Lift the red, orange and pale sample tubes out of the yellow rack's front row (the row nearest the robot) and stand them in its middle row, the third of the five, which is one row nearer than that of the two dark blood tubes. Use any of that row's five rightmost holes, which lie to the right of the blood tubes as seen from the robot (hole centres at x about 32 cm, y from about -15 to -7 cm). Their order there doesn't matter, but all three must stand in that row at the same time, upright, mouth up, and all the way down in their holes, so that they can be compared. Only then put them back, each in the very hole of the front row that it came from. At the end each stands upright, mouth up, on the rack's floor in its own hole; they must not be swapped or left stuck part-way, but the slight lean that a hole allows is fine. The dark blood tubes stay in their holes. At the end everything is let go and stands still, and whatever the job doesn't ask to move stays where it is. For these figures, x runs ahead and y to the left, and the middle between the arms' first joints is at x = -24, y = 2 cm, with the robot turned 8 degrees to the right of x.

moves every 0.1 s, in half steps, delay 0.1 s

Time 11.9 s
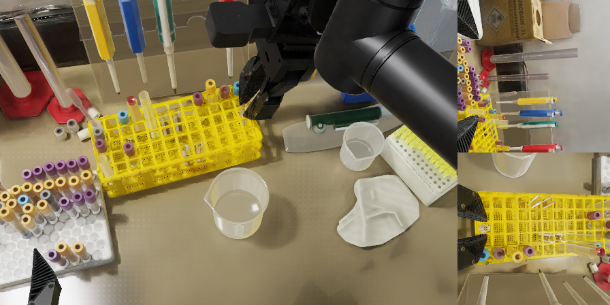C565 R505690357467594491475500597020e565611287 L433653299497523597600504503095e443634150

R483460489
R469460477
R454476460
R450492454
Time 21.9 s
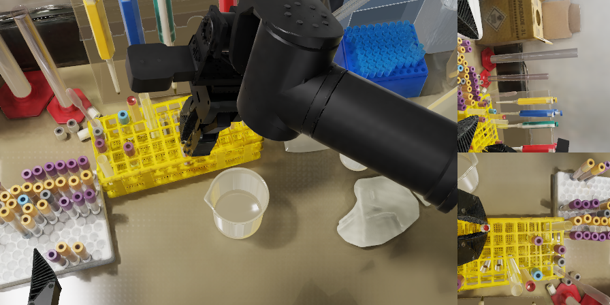C565 R483687340467594491475500597011e562613286 L433653299497523597600504503095e443634150

R497438506
R499438506
R502442510
R505446519
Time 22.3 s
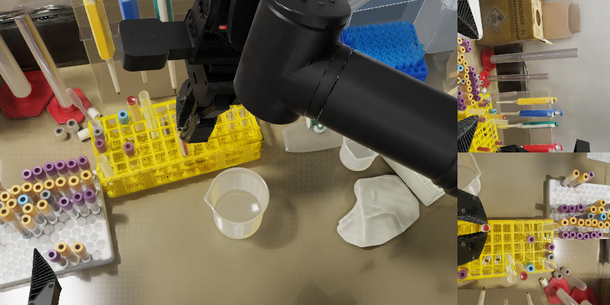C565 R483676340467594491475500597011e563609288 L433653299497523597600504503095e443634150

R504468515
R503488509
hold
hold
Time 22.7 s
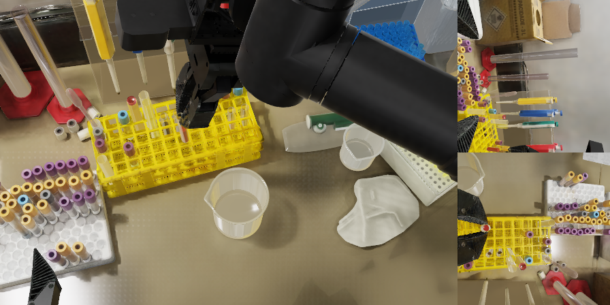C565 R483671342467594492475500597011e563606290 L433653299497523597600504503095e443634150

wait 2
R508496530
R515492559
R513490549
R503506523
R498524512
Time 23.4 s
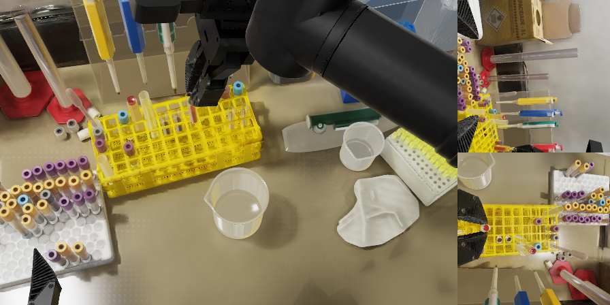C565 R486670350467594492475500597011e560604291 L433653299497523597600504503095e443634150

R499536506
R500540500
R499548496
R499550496
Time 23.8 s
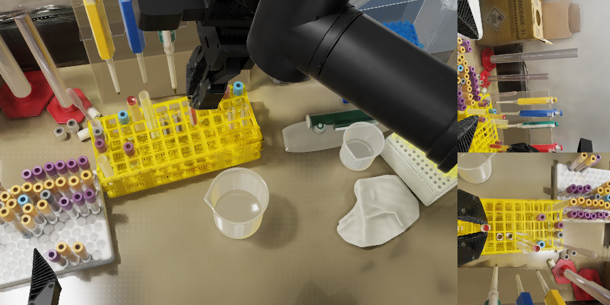C565 R486676352467594492475499597011e558605290 L433653299497523597600504503095e443634150

R499544494
R499536496
R500530498
R500526498
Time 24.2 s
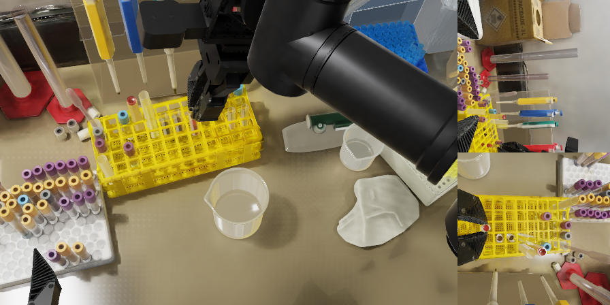C565 R486684352467594492475500597011e556608289 L433653299497523597600504503095e443634150

R498522498
R498518498
R498516498e498494502
R500514498e499494504
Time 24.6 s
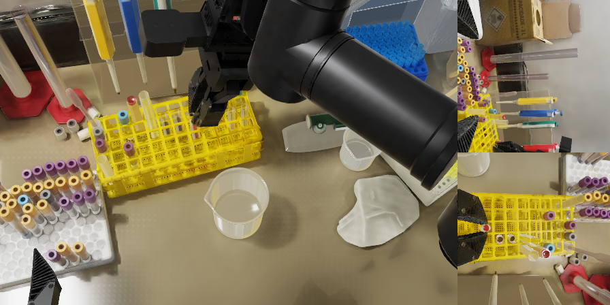C565 R486688351466594491475500597011e555609288 L433653299497523597600504503095e443634150

R506510503
R501510504
R500508502
R498504498
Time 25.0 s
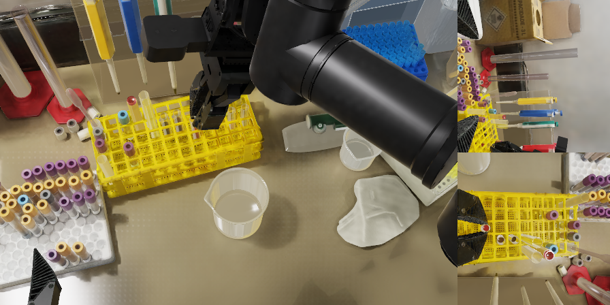C565 R486690352467594492475500597011e554608288 L433653299497523597600504503095e443634150

hold
hold
hold
hold
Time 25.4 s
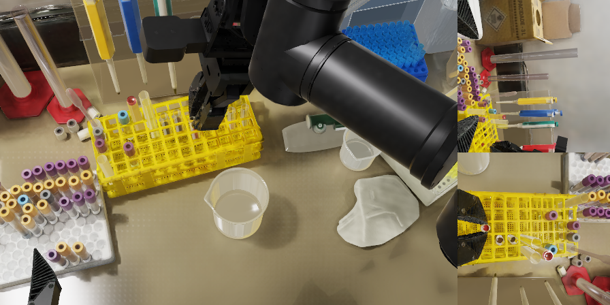C565 R486690351467594492475500597011e554608288 L433653299497523597600504503095e443634150

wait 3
R500500500500500500512
R500498500500500500512
R498482502500500500509
R497466504
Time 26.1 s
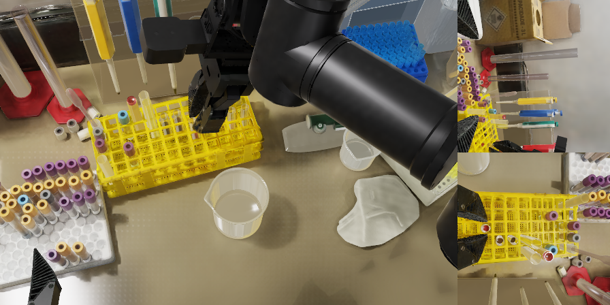C565 R486690351467594491475500597020e555608288 L433653299497523597600504503095e443634150

R521458505
R548460503
R542476506
R534498513
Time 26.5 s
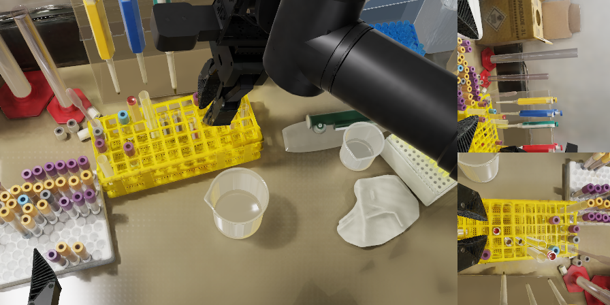C565 R491684352467594492475500597021e561607289 L433653299497523597600504503095e443634150

R532508515
R542512519
R534508515
R521504509
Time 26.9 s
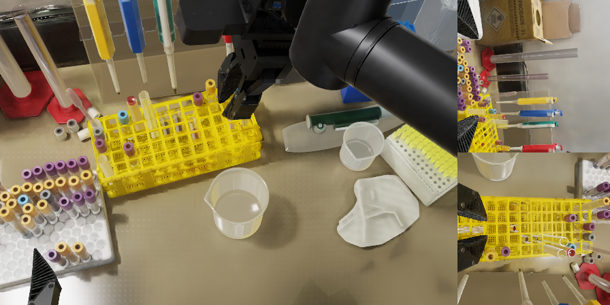C565 R498685355467594492475500597021e565607289 L433653299497523597600504503095e443634150

R509510505
R502514502
R498514500
R498512500
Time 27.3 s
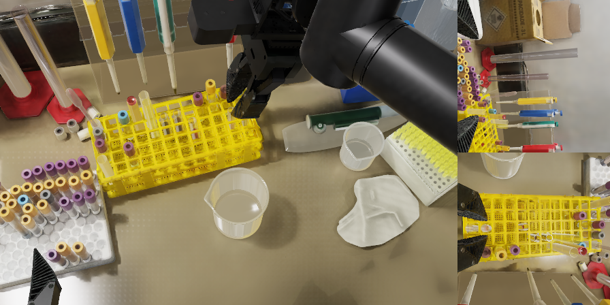C565 R500687356467594492475500597021e565607289 L433653299497523597600504503095e443634150

R498512500
R498512500
R498512500
R498510500
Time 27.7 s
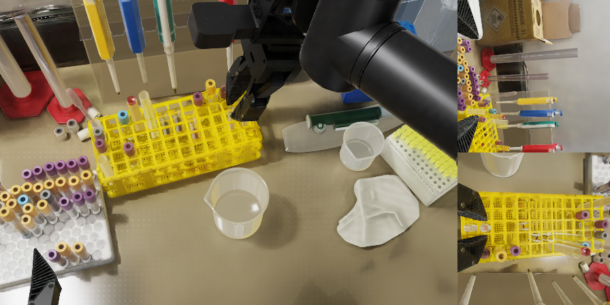C565 R500689356467594492475500597021e564608289 L433653299497523597600504503095e443634150

R498504498
hold
hold
hold
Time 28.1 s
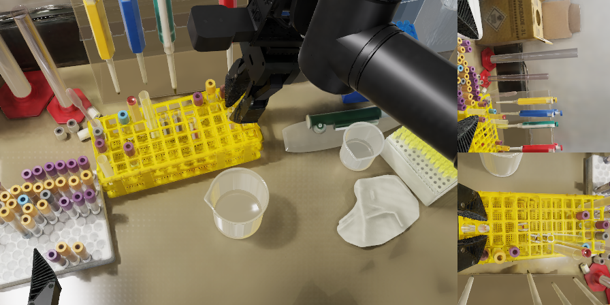C565 R500690356467594492475500597021e563608289 L433653299497523597600504503095e443634150

hold
R502500500500500500486
R502500500500500500486
R500498500500500500490
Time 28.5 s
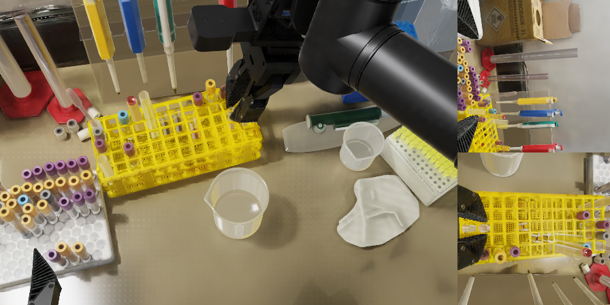C565 R500690356467594492475500597014e563608289 L433653299497523597600504503095e443634150

hold
R500484502
R497472504
R497454508
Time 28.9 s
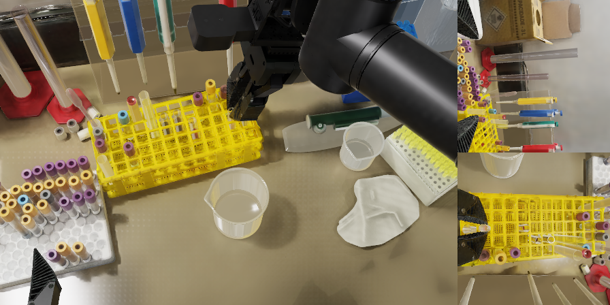C565 R500689355467594491475501597011e564608289 L433653299497523597600504503095e443634150

R497442506
R497436506
R497436506
R494442497
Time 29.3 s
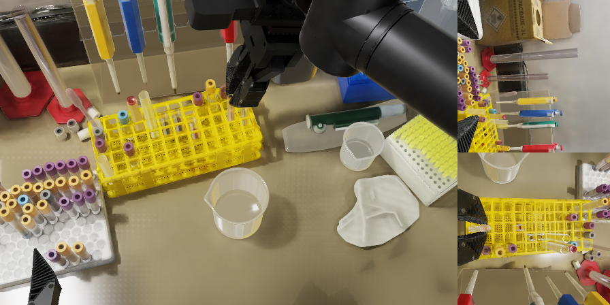C565 R500679356468594491475501597011e567604290 L433653299497523597600504503095e443634150

R490446488
R491466491
R496484499
R502496502500502502504
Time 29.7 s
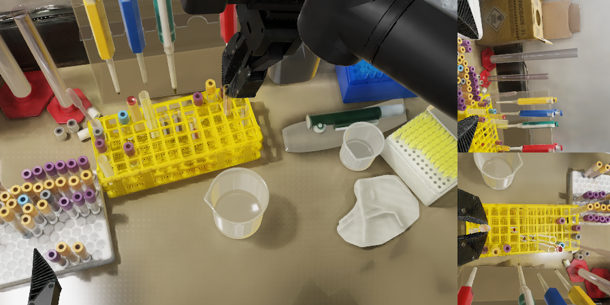C565 R499671354467594492475500597011e569602291 L433653299497523597600504503095e443634150

hold
hold
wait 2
R479494477
R463488454
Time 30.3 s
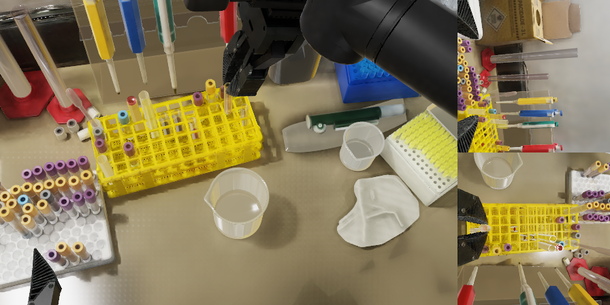C565 R498670354467594492476500597011e570602291 L433653299497523597600504503095e443634150

R467490463
R471500465
R466508458
R469520463
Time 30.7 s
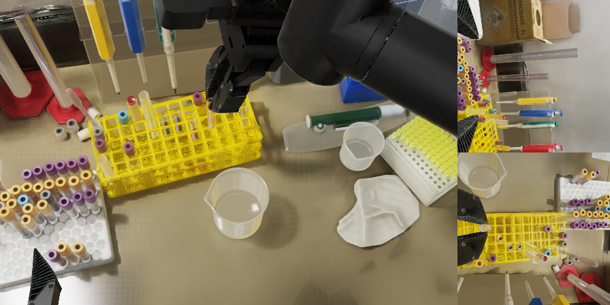C565 R492669346466594492477500597011e570603290 L433653299497523597600504503095e443634150

R485530479
R499538492
R499540496
R500548498
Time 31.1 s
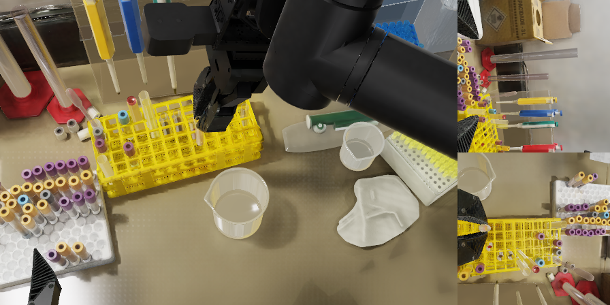C565 R489674342466594492476499597011e569607289 L433653299497523597600504503095e443634150

R500552498
R503546496
R501536496
R500530498
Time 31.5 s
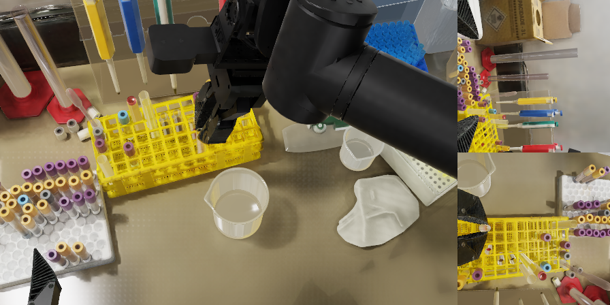C565 R489683342466594492476500597011e568610288 L433653299497523597600504503095e443634150

R500526498
R500522498
R500516498
R500514498
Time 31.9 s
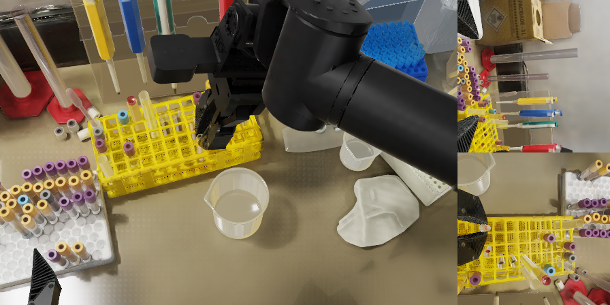C565 R489687342466594492476500597011e567612287 L433653299497523597600504503095e443634150

R500514500
R500516500
R500516498
R500510498
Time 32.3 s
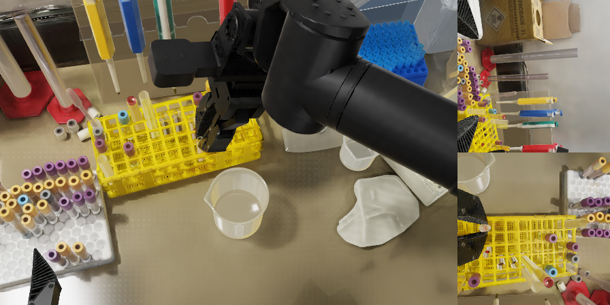C565 R489689342466594492476500597011e566612287 L433653299497523597600504503095e443634150

R500506498
hold
hold
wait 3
R502500500500498498514
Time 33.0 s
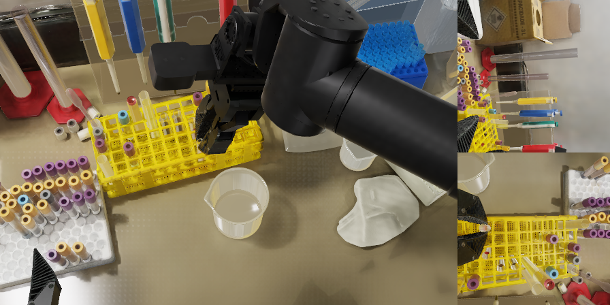C565 R489690342466594492476500597011e566613287 L433653299497523597600504503095e443634150

R502498500500498498511
R500482502500500500508
R497464504
R515458521
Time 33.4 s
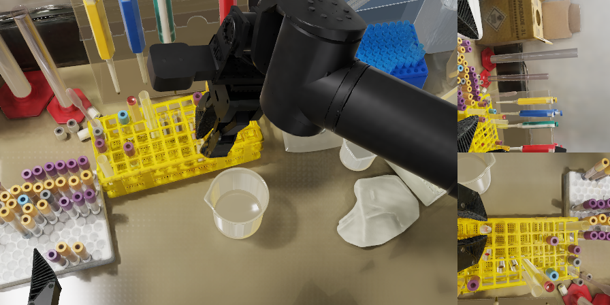C565 R489689342467594491475500597021e566612287 L433653299497523597600504503095e443634150

R533458535
R551474550
R555488553
R550496546
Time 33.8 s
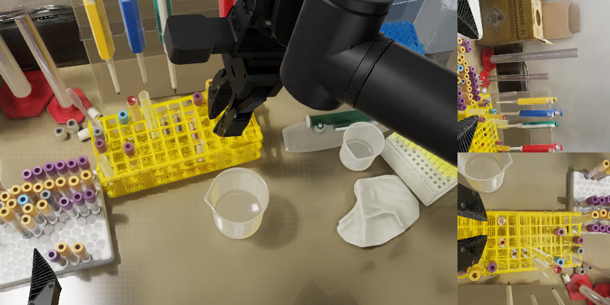C565 R495684348467594491474500597021e569609288 L433653299497523597600504503095e443634150

R539500536
R530504529
R525508524
R519506519
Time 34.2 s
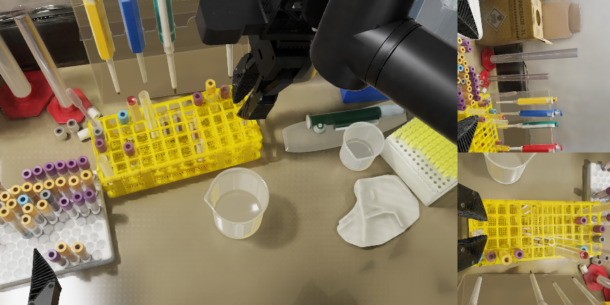C565 R503685355467594492475500597021e569607289 L433653299497523597600504503095e443634150

R510500514
R503504507
R497508504
R500510502
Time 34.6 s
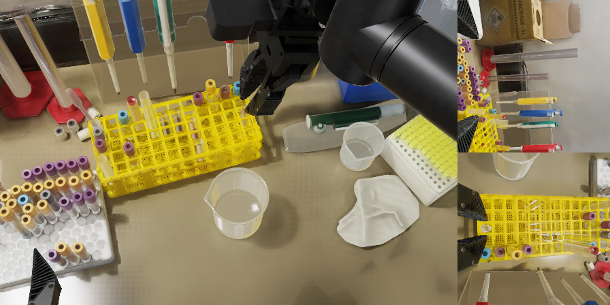C565 R505687357467594492475500597021e568607289 L433653299497523597600504503095e443634150

R500510500
R500510500
R500512500
R500512500
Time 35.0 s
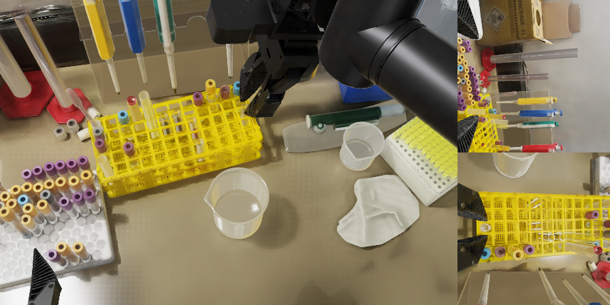C565 R505689357467594492475500597021e567608289 L433653299497523597600504503095e443634150

R500506500
hold
hold
hold
